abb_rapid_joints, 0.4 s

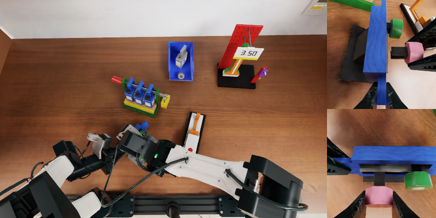R joints 65 104 65 -22 7 12, 198 136 71, 31 38 -87, 78 -63 0, 27. L joints 36 82 19 -35 59 64, 185 199 49, 44 -75 -50, -56 -66 50, 8. Camera 56 36 790, 37 1 -93, -1 -100 -1
T_ROB_R: MoveAbsJ [65.1,104.1,64.8,-21.7,7.2,12.5], vmax, fine, tool0;
T_ROB_R: g_MoveTo 27.2;
T_ROB_L: MoveAbsJ [35.6,82.2,18.9,-35.2,58.7,64.2], vmax, fine, tool0;
T_ROB_L: g_MoveTo 7.9;

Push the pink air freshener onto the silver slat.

T_ROB_R: MoveAbsJ [65.2,104.6,65.2,-21.6,7.4,12.6], vmax, fine, tool0;
T_ROB_R: g_MoveTo 13.9;
T_ROB_L: MoveAbsJ [35.4,82.4,19.2,-35.7,57.4,63.7], vmax, fine, tool0;
T_ROB_L: g_MoveTo 0.0;
